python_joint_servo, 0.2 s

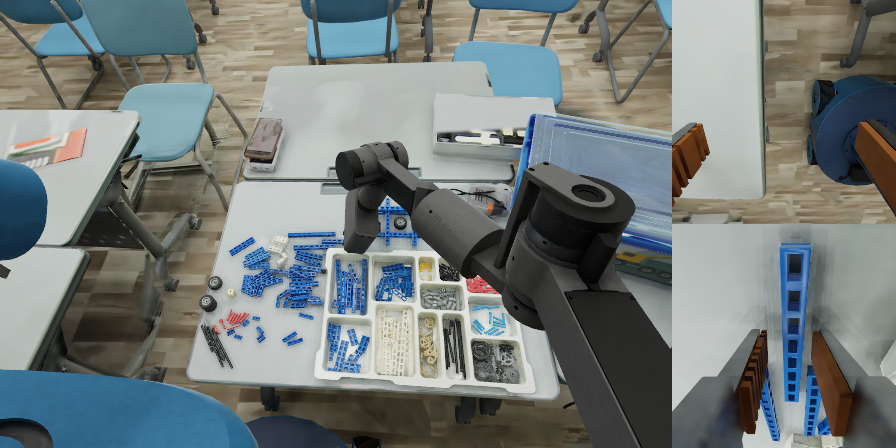R joints 12 91 -32 -86 -64 -62, 514 -156 21, 6 30 -95, -100 -2 -7, 20. L joints -47 17 -115 -104 103 -48, 305 434 225, -2 -3 -100, 7 -100 2, 68. Camera 79 -212 749, 54 10 -84, 7 -100 -7
right.servo_j([0.209, 1.594, -0.554, -1.493, -1.117, -1.083])
right.gripper.move(0.020)
left.servo_j([-0.814, 0.302, -2.006, -1.818, 1.796, -0.833])
left.gripper.move(0.068)

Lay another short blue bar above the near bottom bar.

right.servo_j([0.203, 1.600, -0.541, -1.493, -1.113, -1.090])
right.gripper.move(0.015)
